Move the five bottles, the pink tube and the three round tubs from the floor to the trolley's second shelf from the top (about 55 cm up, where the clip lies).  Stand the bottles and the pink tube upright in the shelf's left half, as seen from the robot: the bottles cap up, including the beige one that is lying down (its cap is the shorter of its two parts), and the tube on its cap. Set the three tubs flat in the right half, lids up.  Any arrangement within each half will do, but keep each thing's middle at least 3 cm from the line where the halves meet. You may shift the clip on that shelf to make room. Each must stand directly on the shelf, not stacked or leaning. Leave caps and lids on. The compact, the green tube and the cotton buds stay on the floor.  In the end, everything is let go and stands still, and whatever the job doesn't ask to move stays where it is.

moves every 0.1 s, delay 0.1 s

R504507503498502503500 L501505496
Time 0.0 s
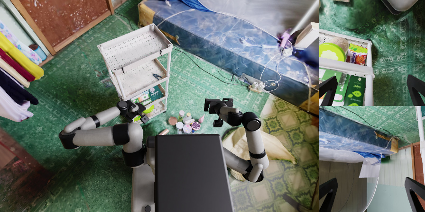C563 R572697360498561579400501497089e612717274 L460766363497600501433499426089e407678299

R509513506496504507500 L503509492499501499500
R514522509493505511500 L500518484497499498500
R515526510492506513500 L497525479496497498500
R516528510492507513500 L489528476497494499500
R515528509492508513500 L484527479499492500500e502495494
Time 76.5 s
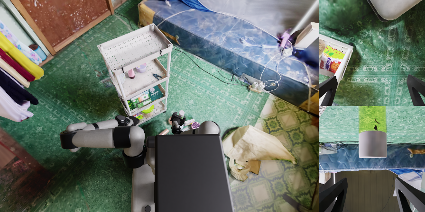C563 R545824396541546578412499547062e572736329 L450786348497600501446499416089e410674297

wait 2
R500509505
R499517512499498500500
R500520513
R502519509
R501512504
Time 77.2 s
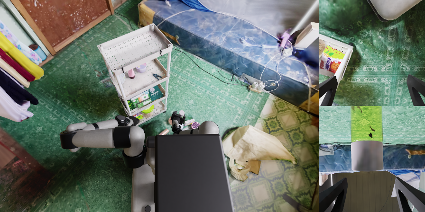C563 R545829401540546580411499545062e567739328 L450786348497600501446499416089e410674297

R500511503
R501511506
R502508504
R500507503500499500500
R499507505
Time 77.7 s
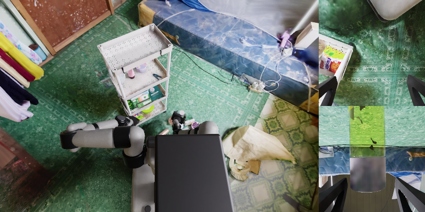C563 R547834404540546579411499545062e562742328 L450786348497600501446499416089e410674297

R500507504500498500500
R498505503500499500500
R501505501
R502504501499501500500
R502504501
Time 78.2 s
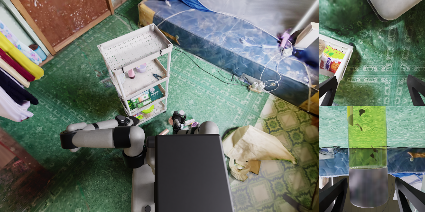C563 R548837405540546579411499546062e557744327 L450786348497600501446499416089e410674297

R502504501
R500503501
R498502500
R498500500
hold
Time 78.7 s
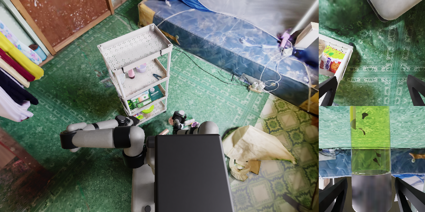C563 R549838406541547578412499547062e556744328 L450786348497600501446499416089e410674297

hold
hold
hold
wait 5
R505498501500502499485
R510496502500504498485
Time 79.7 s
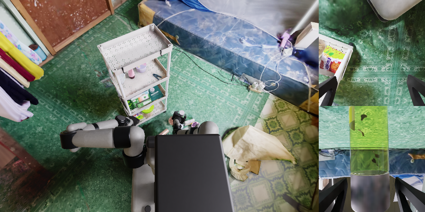C563 R548838405540547578411499546059e556744327 L450786348497600501446499416089e410674297

R509497502500503499481
R505498502500502500490
R502500501500501500493
R501499501500501500494
R502500500500501500494
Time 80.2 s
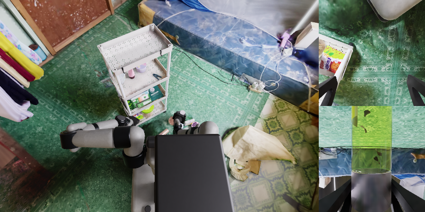C563 R550837406543546578412500548044e557744328 L450786348497600501446499416089e410674297

R504496501500501500460
R504492501
R507489501
R511487502
R511485503
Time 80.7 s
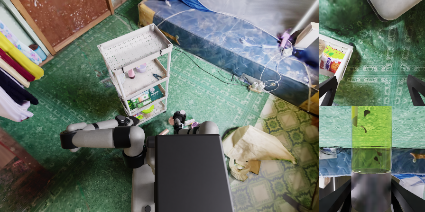C563 R551835405542547578412500548043e561742328 L450786348497600501446499416089e410674297

R510482504502500500490
R505477508502496500490
R502475510501493500490
R496467513501490500490
R493460514502488500490
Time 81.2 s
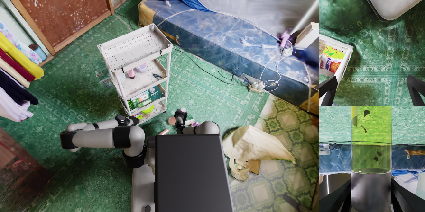C563 R550825407535547581408499540043e572735330 L450786348497600501446499416089e410674297

R486451513502485501490
R482445512502483502490
R478442509502482502490
R477442506501483501490
R476443502501484501490
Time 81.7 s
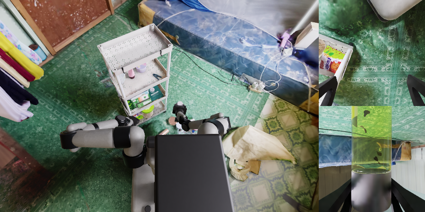C563 R539801410508546588401497511043e586716335 L450786348497600501446499416089e410674297

R474444500501484501490
R472445498501485501490
R471445496501485502490
R469445493502485502490
R469445492502485502490
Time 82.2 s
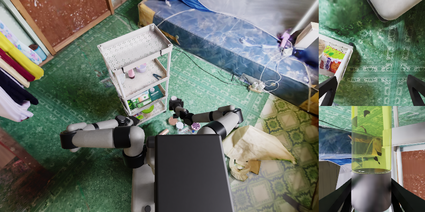C563 R524775406482546587402495483043e592694335 L450786348497600501446499416089e410674297

R469446491502485502490
R469446489502486501490
R469446488503486501490
R468447486503486502490e505473488
R470447485503487502490e505476487
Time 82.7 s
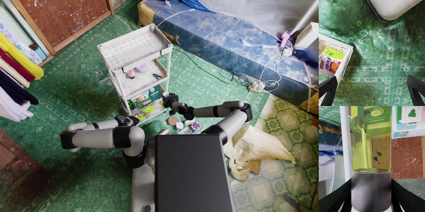C563 R508750399459544580410494457043e594677332 L450786348497600501446499416089e410674297

R471447485503487502490
R471447484504487502490
R471445484504487502490
R470446482504487503490
R471446482505488503490
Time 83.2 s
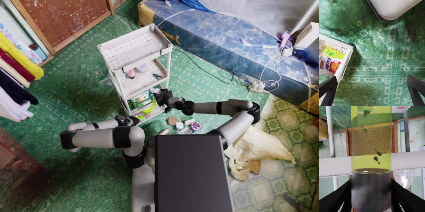C563 R493725389441539570422494437043e595665326 L450786348497600501446499416089e410674297

R471447481505488503490
R471447480506488502490
R471448482506488503490
R471450482506488503490
R476457485505490502490e490481494
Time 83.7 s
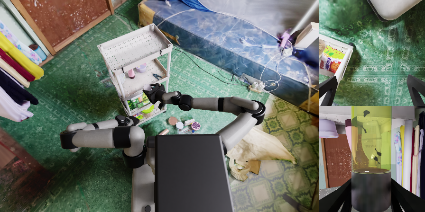C563 R479700379426531560437498422043e594655322 L450786348497600501446499416089e410674297

R478464487504492502490e490482495
R486479492503495502490
R495491498
R499498500
R499498500
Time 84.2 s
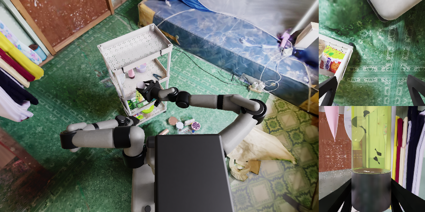C563 R473689375420527554444501417043e591650320 L450786348497600501446499416089e410674297

R499497500
R499497500
R499497501
R499498501
hold
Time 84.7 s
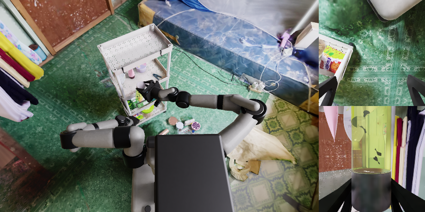C563 R473688375420526554444500417043e591650320 L450786348497600501446499416089e410674297

hold
hold
R496500511500501500490
R492501522500503501490
R485503527
R479505526
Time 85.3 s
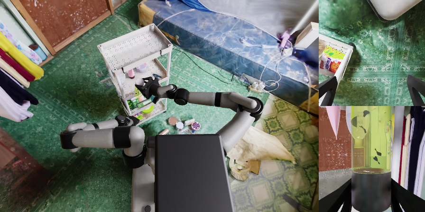C563 R470688380420525555443500418043e588651324 L450786348497600501446499416089e410674297

R476503525500499500490
R475504522499498499490
R476505521
R476507520498499498490
R478511518496499496490
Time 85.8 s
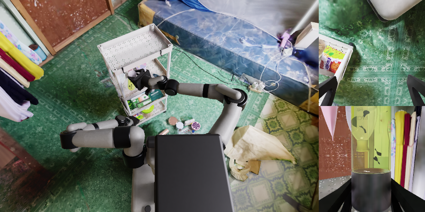C563 R459688394420525555443500418043e577655336 L450786348497600501446499416089e410674297

R479513516495499494490
R480515514495499494490
R482513512495499494490
R488509506496499496490
R491509503497499497490
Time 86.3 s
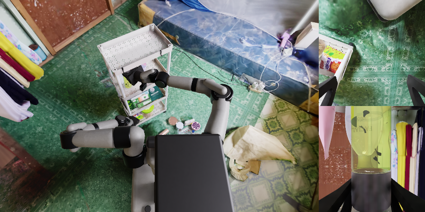C563 R450694402423536552444500417043e566658342 L450786348497600501446499416089e410674297

R492511504496500496490
R492511504496500496490
R493508501497499497490
R495508500498499498490
R498507499499500498490
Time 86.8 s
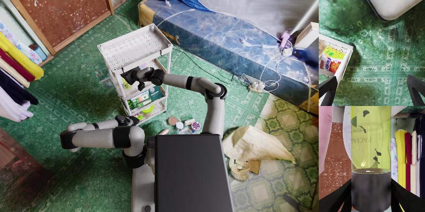C563 R446698404425542550444499417043e561659344 L450786348497600501446499416089e410674297

R499508499
R499509499499500497490
R499510500499500497490
R500509500
R501508499
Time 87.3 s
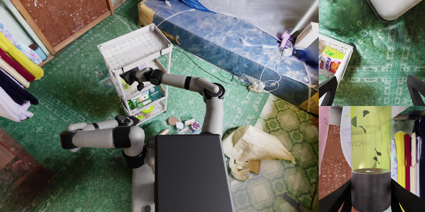C563 R445700404425544550445499417043e559659345 L450786348497600501446499416089e410674297

R501507499
R501508499
R501507499
R502507499
R501507499500500498504
R501507499
R502506499499500498490
R502506499
R502506499500500498504
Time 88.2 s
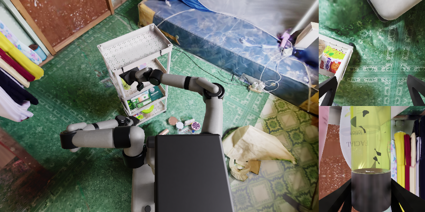C563 R445700404425544550445500417043e559659345 L450786348497600501446499416089e410674297

R502506500
R502506500499500499490
R502506499499500499523
R502506499499500499523
R502504500500500499516
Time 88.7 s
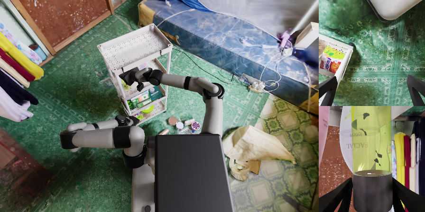C563 R445702404425545549445500417056e559659345 L450786348497600501446499416089e410674297

R499494501
R499494501
R500495501
R500497501
R500498501
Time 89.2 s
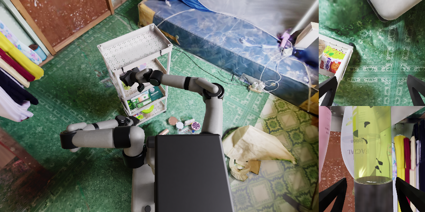C563 R445703404426546549445500417064e559660345 L450786348497600501446499416089e410674297

hold
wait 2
R509493496500501500500
R518487492501502501500
R525484490501503501500
R528487490500503500500
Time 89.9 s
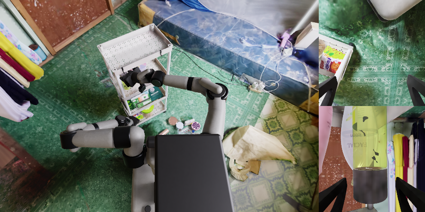C563 R449699400425544550445501416064e563657343 L450786348497600501446499416089e410674297

R527494485502502503500
R526500482505502505500
R527506478505502506500
R528504477504503508500
R520503486502502506500
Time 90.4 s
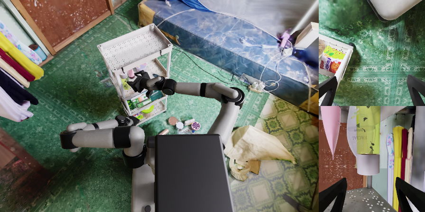C563 R460696390423534553444502417064e577654335 L450786348497600501446499416089e410674297

R520503486503502505500
R522499480505502507500
R524510479500505506500
R522513489497509505500
R521523493495511504500
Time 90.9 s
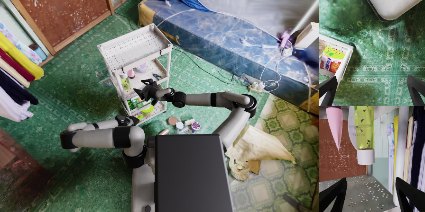C563 R470697381422524558440499420064e587656328 L450786348497600501446499416089e410674297

R521529493493512504500
R517525496493510503500
R513525497494509503500
R513530498493510503500
R514540496490510502500
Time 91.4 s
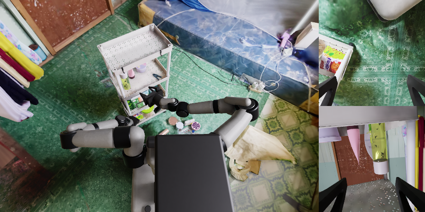C563 R479709379432525569427488432064e591661328 L450786348497600501446499416089e410674297

R512537497492510502500
R512536499493510502500e496514510
R514538500492510501500e495515510
R510527501494508501500
R509527501494508501500
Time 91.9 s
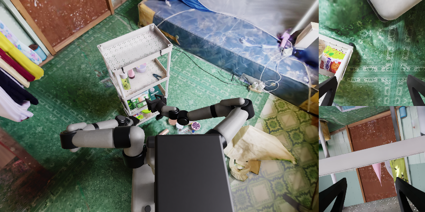C563 R486726379444533576417478448064e591668332 L450786348497600501446499416089e410674297

R511533501494509501500
R514540500493510500500
R510530499494507500500
R509528499495507500500
R511533500494509501500
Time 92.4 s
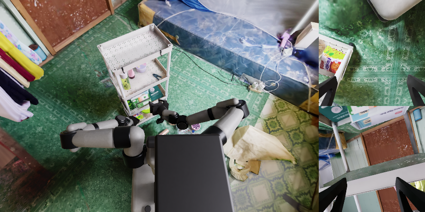C563 R491740380454539580411473462064e590677335 L450786348497600501446499416089e410674297

R513541498492510500500
R509530497494507500500
R508528497495507500495
R510533498495509500495
R513541497493510500500
